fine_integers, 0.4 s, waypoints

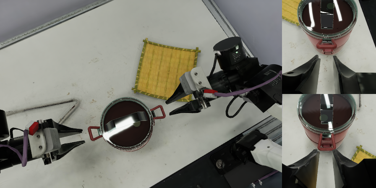R 223 -135 212, 15 93 -35, 99 -17 -1, 22. L 269 113 210, -16 -92 -35, -99 17 1, 22. Camera 158 2 775, 23 -14 -96, -48 -88 1
22331,-13526,21208,-16104,-13536,-11137,2214,26919,11306,21026,13200,-15533,9027,2204

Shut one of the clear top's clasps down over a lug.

22380,-13335,21069,-16582,-13806,-10782,2140,26901,11314,21682,13410,-15814,8851,2158
